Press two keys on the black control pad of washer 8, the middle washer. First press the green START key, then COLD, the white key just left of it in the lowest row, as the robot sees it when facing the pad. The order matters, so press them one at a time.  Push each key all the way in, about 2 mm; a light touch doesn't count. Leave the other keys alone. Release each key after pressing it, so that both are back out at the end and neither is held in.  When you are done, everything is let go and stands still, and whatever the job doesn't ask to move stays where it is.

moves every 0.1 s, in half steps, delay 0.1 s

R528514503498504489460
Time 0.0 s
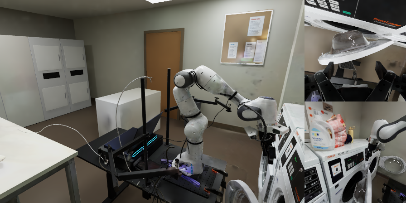C516 R657643444512598485469490406087e556540516

R554528503496508477460
R558532506496510477460
R567544512497512473460
R577548513497516469460
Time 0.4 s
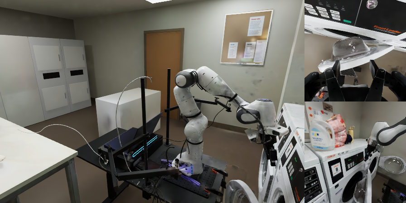C516 R664646444522596481465490407056e558539515

R567542514499514471460
R565550511499514471460
R561550509497514471463
R559548508497514473473
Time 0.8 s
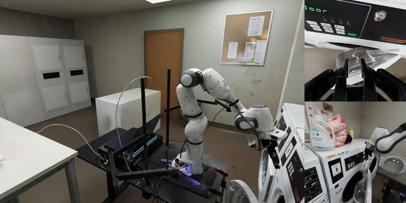C516 R673652445535591477458493409018e565538511

R543538509499510482482
R535536506501508484492
R528530503501508484500
R524530502500508486500
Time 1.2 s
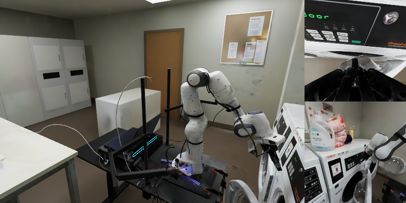C516 R678658445542587474455496411000e573537506

R520530501500508488500
R518526501500508488500
R518522503500506488500
R515520505502506490500
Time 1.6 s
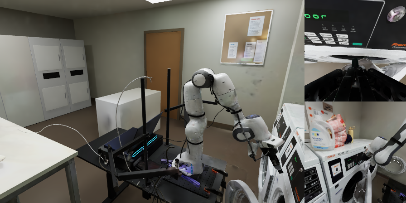C516 R680662445546584472452497412000e579537503

R514520502502506490500
R512518500502506490500
R510512502501504494500
R508508503
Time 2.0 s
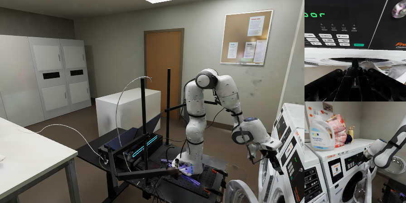C516 R682664445549583472451499413000e583537500

R508502503
R508498501
R508498501
R506500501
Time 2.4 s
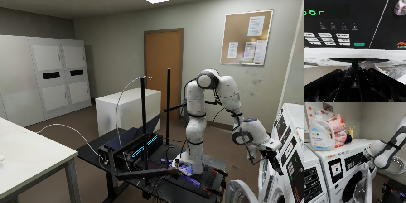C516 R682665446549582472451499413000e584538500

R504500501
hold
hold
hold
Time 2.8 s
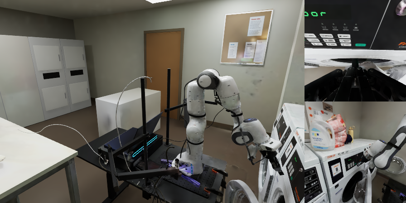C516 R682665446549582472450500413000e584538499

hold
R509500483500504500500
R513500470
R513500472
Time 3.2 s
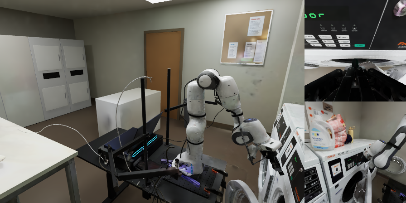C516 R683664444549582471449500414000e585538499

R517504472
R520506479
R517506487
R516506491
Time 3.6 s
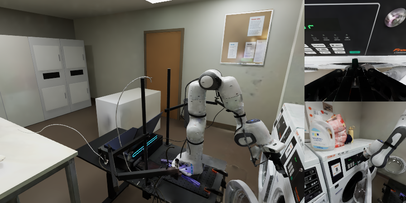C516 R685664440549582470447500415000e588538497

R516506493
R513504496
R511504496
R511504496
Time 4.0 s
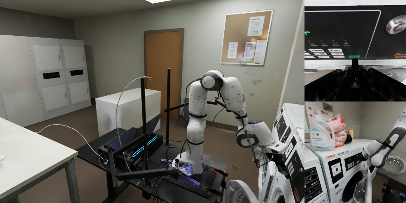C516 R687665439549582470447500415000e590539496

R509504495
R509504497
R509504497
R509502497
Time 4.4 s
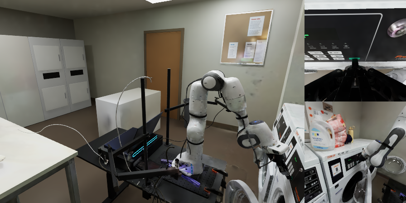C516 R688665439549582470447500415000e591539496

R511502496
R511502496
R513504494
R513504494
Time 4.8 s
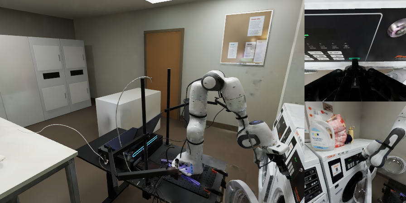C516 R688665439549582470447501415000e591539496

R513504494
R513504494
R513504494
R513504494
R513504494
R513502494
R514502492
R513502494
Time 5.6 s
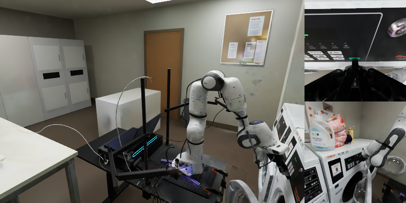C516 R688665439549582470448501415000e591539495

R497500504
R479498515
R477498526
R475496536498494502500
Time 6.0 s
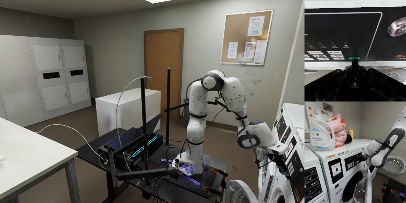C516 R687666440549582471447501415000e590539496

R486490546498490502500
R494486548496488501500
R501486539496488499500
R507488530496488501500
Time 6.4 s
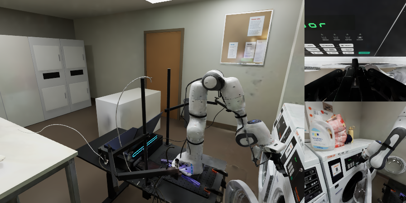C516 R689666447550582472450502414000e590539497

R499490516496490501500
R501492508498492502500
R504494501498492502500
R509494497498494502500
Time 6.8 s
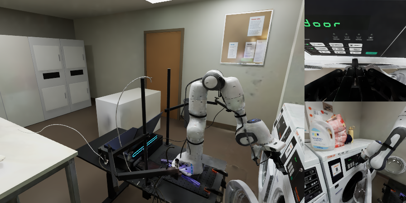C516 R690666448551582473452501412000e591539498

R511496496
R511500496
R511504498
R509504497
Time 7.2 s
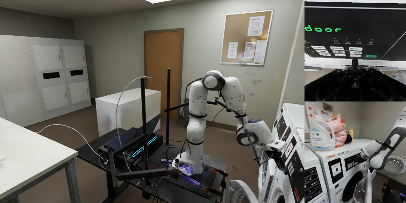C516 R691665447551582473452501412000e591539497

R509504497
R509504497
R507504497
R507504497
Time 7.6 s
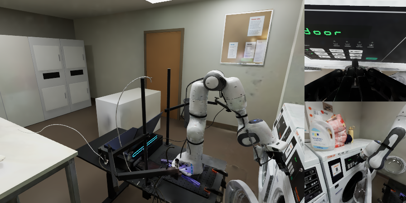C516 R692666447551582473452501412000e592539497

R509502497
R509502497
R509502497
R509502497
R509502497
R509502497
R509502497
R509502497
R509502497
R491498507
R473494518
R450474532503496507540
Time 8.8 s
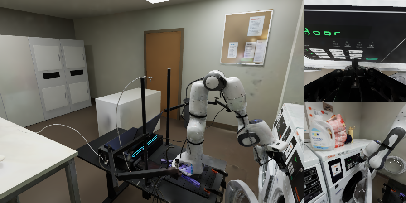C516 R692666447551582473452501412000e590539498

R427452544504496513540
R418420551507496517540
R413394548508496522540
R419390535506494521540
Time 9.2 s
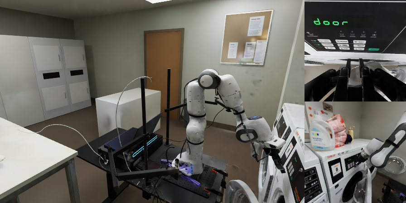C516 R686660453545586478452502412029e580538504

R427396524504496521540
R443424514503496517540
R456448509502496514540
R469474501500496512531
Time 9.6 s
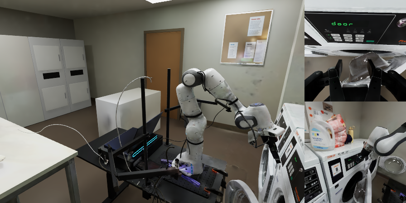C516 R680647456539590481452503412066e563538512

R476490498498496510522
R481496495497496508513
R481498495497496508500
R481498493497496506500
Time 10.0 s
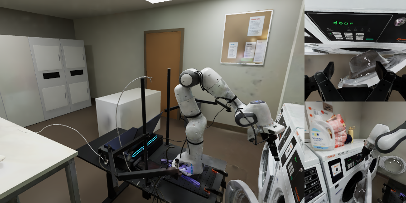C516 R679646457538591482452503412087e560539514

R483498493497496506500
R485496493497498506500
R490494498
R494494501
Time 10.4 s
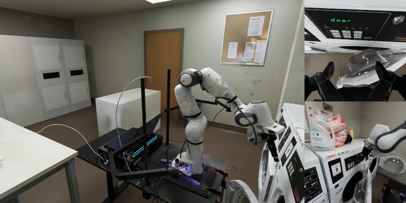C516 R677646456536592482453501412087e560539515

R498496502
hold
hold
hold
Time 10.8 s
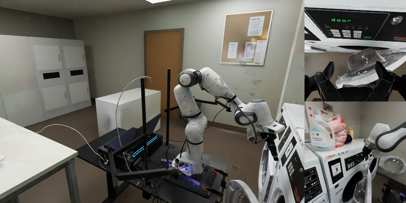C516 R677645456536592481453500412087e559539516

hold
hold
hold
hold
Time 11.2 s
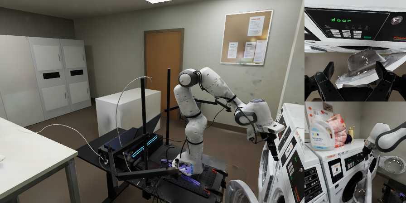C516 R677645456536592481453500412087e559539516

hold
hold
hold
hold
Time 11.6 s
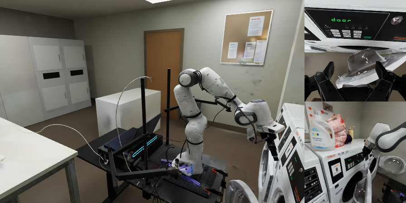C516 R677645456536592481453500412087e559539516

hold
hold
hold
hold
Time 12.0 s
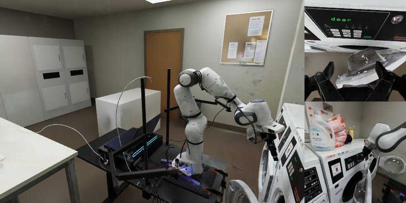C516 R677646456535592481453500412087e559539516

done
